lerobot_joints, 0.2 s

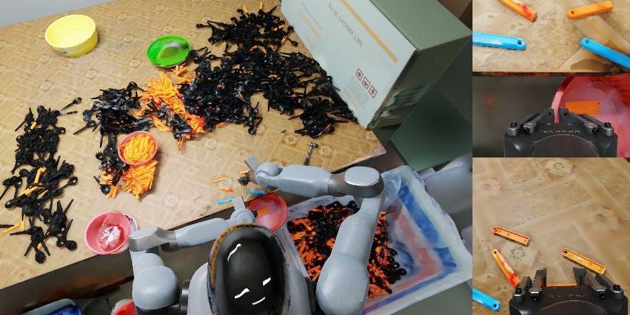R joints 17 61 -82 86 101 -26 22, 554 -4 25, 38 33 -87, 63 -77 -1, 41. L joints 24 -67 51 -96 -110 -6 -69, 403 -32 -61, 38 -12 -92, 25 -94 23, 8. Camera -40 9 1293, 48 1 -87, -2 -100 -2
{"right_j1.pos": 17.5, "right_j2.pos": 61.3, "right_j3.pos": -82.1, "right_j4.pos": 85.7, "right_j5.pos": 100.7, "right_j6.pos": -26.4, "right_j7.pos": 22.2, "right_grip.pos": 39, "left_j1.pos": 23.9, "left_j2.pos": -67.3, "left_j3.pos": 50.7, "left_j4.pos": -96.1, "left_j5.pos": -109.5, "left_j6.pos": -5.6, "left_j7.pos": -69.3, "left_grip.pos": 7}

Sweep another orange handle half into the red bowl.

{"right_j1.pos": 17.3, "right_j2.pos": 61.3, "right_j3.pos": -82.7, "right_j4.pos": 84.7, "right_j5.pos": 100.5, "right_j6.pos": -25.6, "right_j7.pos": 21.9, "right_grip.pos": 39, "left_j1.pos": 23.9, "left_j2.pos": -67.3, "left_j3.pos": 50.7, "left_j4.pos": -96.1, "left_j5.pos": -109.6, "left_j6.pos": -5.6, "left_j7.pos": -69.3, "left_grip.pos": 0}
